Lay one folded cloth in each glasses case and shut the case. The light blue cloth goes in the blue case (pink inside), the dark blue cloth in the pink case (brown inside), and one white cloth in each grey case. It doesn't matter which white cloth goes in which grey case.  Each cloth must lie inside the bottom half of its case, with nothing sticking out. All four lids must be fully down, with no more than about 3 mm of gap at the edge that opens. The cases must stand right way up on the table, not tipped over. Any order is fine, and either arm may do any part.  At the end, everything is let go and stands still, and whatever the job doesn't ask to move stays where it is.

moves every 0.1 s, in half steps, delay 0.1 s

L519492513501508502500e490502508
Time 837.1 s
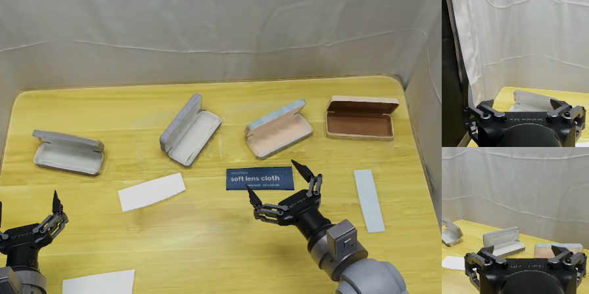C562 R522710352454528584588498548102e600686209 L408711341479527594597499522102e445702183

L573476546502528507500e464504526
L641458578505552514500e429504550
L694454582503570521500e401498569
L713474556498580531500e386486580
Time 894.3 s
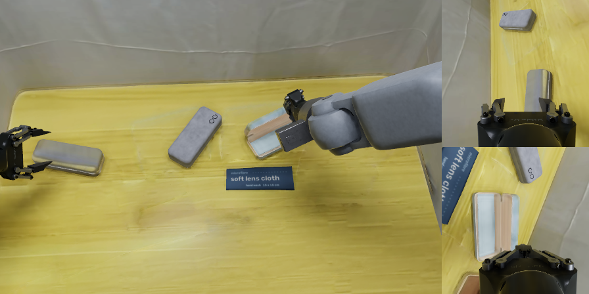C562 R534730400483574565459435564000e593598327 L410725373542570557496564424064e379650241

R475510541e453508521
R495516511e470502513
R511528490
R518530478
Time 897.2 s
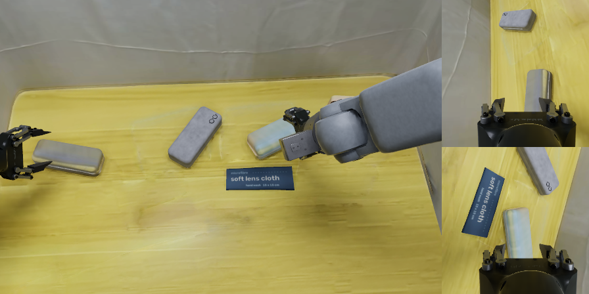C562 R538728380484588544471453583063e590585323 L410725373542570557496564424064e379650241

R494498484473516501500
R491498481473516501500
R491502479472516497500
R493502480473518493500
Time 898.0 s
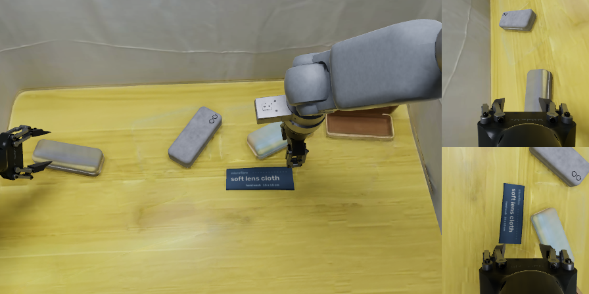C562 R536731368502600509493492599063e576584327 L410725373542570557496564424064e379650241

R497530487488512489500e428510516
R506528502496504493500
R510532503
R507536498
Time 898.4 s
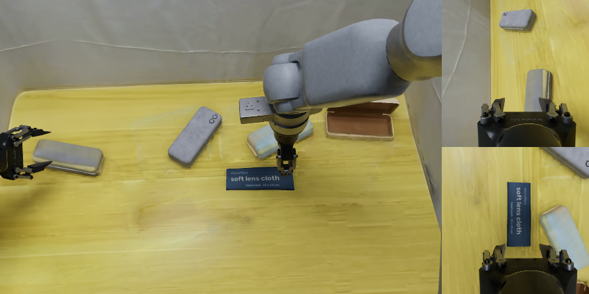C562 R535737366507600502499498600063e565587330 L410725373542570557496564424064e379650241

R504528499499502498500e465512507
R502522501e462506504
R505518503
R506518502499502498500
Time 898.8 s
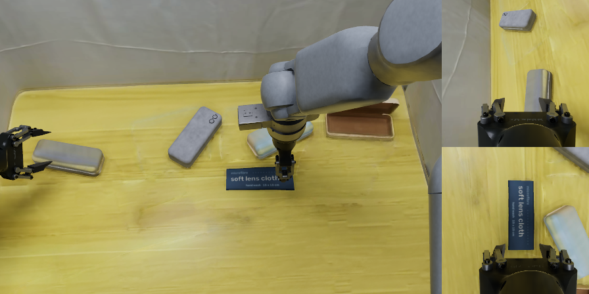C562 R535742366508600502499499600063e561590331 L410725373542570557496564424064e379650241

R504516501
R504516501
R502514499
R502508501
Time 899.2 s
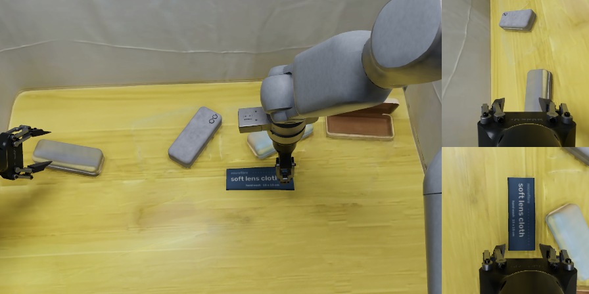C562 R536745365509600501500499600063e560592332 L410725373542570557496564424064e379650241

Re487500501
Re488498499
R503500505
R503498505
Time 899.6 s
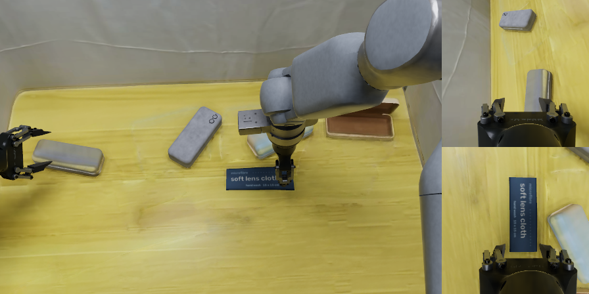C562 R536745365509600500500500600063e559592332 L410725373542570557496564424064e379650241

R501498504
R501498504
R501498504
R501498504
R501498504
R501498504
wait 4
R502514501500500494500
R504526501499500487500
